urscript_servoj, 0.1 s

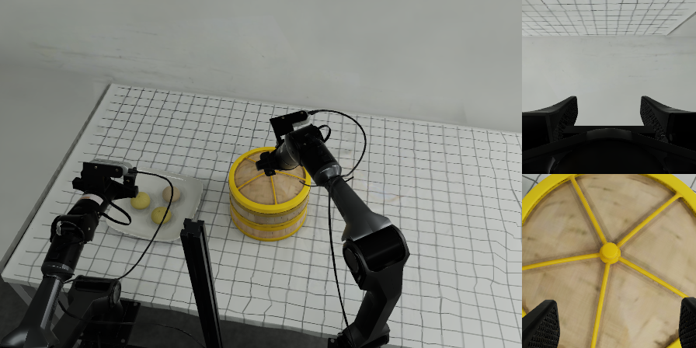R joints 35 91 -90 -4 60 7, 344 -61 260, 45 26 -85, 52 -85 1, 60. L joints 3 30 -28 -9 20 10, 238 305 276, 95 3 -31, -2 100 2, 69. Camera -411 -153 1137, 63 11 -77, 18 -98 0
servoj([0.6151, 1.5952, -1.5628, -0.0635, 1.0557, 0.1246]) # right
rq_move(101) # right
servoj([0.0501, 0.5156, -0.4867, -0.1586, 0.3529, 0.1675]) # left
rq_move(78) # left

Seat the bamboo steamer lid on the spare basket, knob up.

servoj([0.6169, 1.5900, -1.5538, -0.0545, 1.0615, 0.1192]) # right
rq_move(102) # right
rq_move(76) # left
